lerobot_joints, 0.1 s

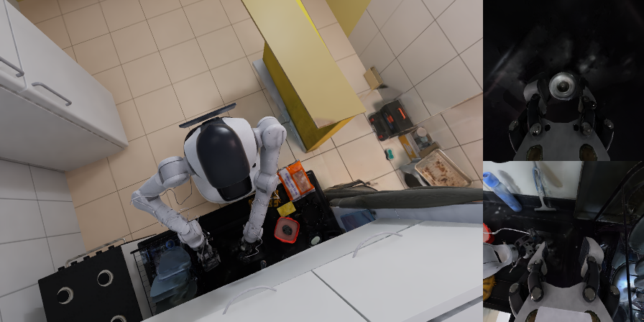R joints -80 -37 78 -127 -44 28 50, 478 -263 315, 84 13 -53, 15 -99 0, 62. L joints 40 -106 -41 -26 69 -7 -33, 505 -99 20, 38 -38 -84, -70 -72 1, 55. Camera 273 -22 1631, -18 8 -98, 39 92 0
{"right_j1.pos": -79.5, "right_j2.pos": -36.7, "right_j3.pos": 78.4, "right_j4.pos": -127.3, "right_j5.pos": -44.1, "right_j6.pos": 27.8, "right_j7.pos": 50.2, "right_grip.pos": 52, "left_j1.pos": 40.1, "left_j2.pos": -106.5, "left_j3.pos": -40.8, "left_j4.pos": -26.0, "left_j5.pos": 68.5, "left_j6.pos": -6.6, "left_j7.pos": -33.4, "left_grip.pos": 46}

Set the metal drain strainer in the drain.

{"right_j1.pos": -79.5, "right_j2.pos": -36.7, "right_j3.pos": 78.4, "right_j4.pos": -127.3, "right_j5.pos": -44.1, "right_j6.pos": 27.8, "right_j7.pos": 50.2, "right_grip.pos": 52, "left_j1.pos": 40.2, "left_j2.pos": -106.5, "left_j3.pos": -40.4, "left_j4.pos": -25.9, "left_j5.pos": 68.8, "left_j6.pos": -6.7, "left_j7.pos": -33.5, "left_grip.pos": 37}
